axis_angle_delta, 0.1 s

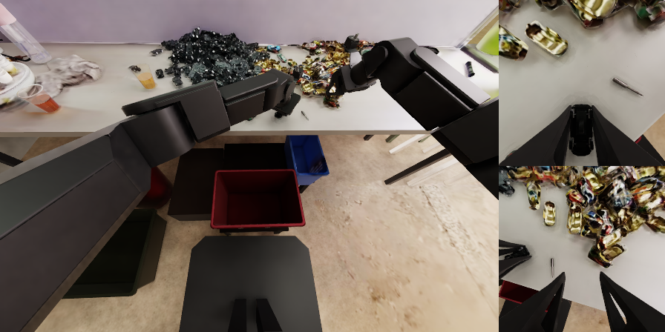R 691 -269 93, 47 16 -87, 31 -95 0, 53. L 684 -112 15, 39 -32 -87, -62 -78 1, 30. Base. Camera 217 27 424, 49 -2 -87, 0 -100 2

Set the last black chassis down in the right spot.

right position: 0.0 0.0 -0.1; rotation: -0.55 0.03 0.84 0.1; gripper: 5.5
left rotation: -0.72 -0.61 -0.33 0.1; gripper: 2.8
